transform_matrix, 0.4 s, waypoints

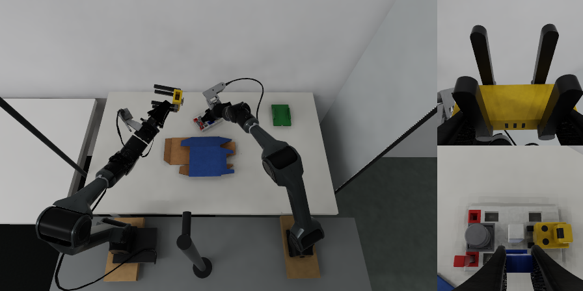R 504 19 81, 45 31 -83, 60 -80 2, 23. L 346 155 330, 81 -55 22, -38 -21 90, 68. Camera -160 -27 1014, 48 1 -88, 3 -100 0
right matrix: 0.663 0.596 0.453 0.504 0.507 -0.803 0.315 0.019 0.551 0.021 -0.834 0.081; gripper: 0.023
left matrix: 0.451 -0.384 0.806 0.346 0.807 -0.210 -0.551 0.155 0.381 0.899 0.216 0.330; gripper: 0.068

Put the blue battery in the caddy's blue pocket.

right matrix: 0.671 0.594 0.444 0.504 0.501 -0.805 0.318 0.019 0.546 0.010 -0.838 0.071; gripper: 0.010
left matrix: 0.452 -0.387 0.804 0.346 0.805 -0.211 -0.554 0.154 0.384 0.898 0.216 0.331; gripper: 0.040
